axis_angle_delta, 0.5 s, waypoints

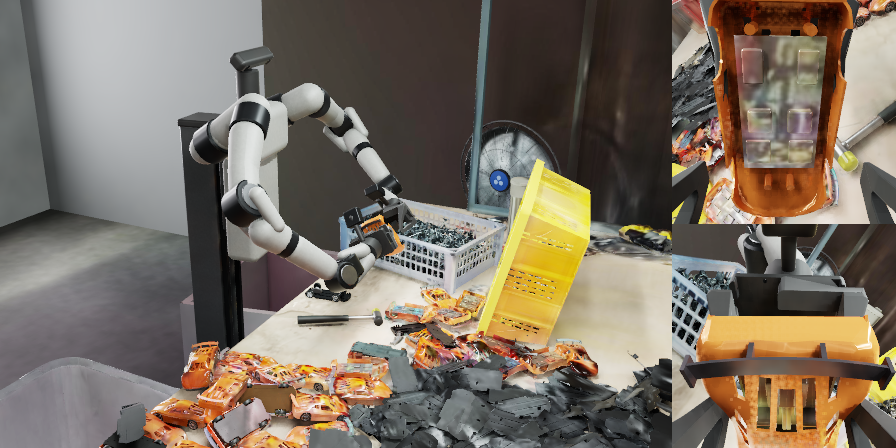R 350 -6 205, 0 100 0, 85 0 52, 59. L 357 41 189, 14 -94 -29, -87 2 -50, 81. Camera 806 -1664 864, -31 89 -34, 94 33 0

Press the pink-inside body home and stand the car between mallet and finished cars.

right position: -3.7 -0.6 -2.1; rotation: -0.81 -0.51 0.28 28.6; gripper: 4.5
left position: 1.7 5.1 1.3; rotation: 0.71 -0.35 -0.61 31.0; gripper: 7.5
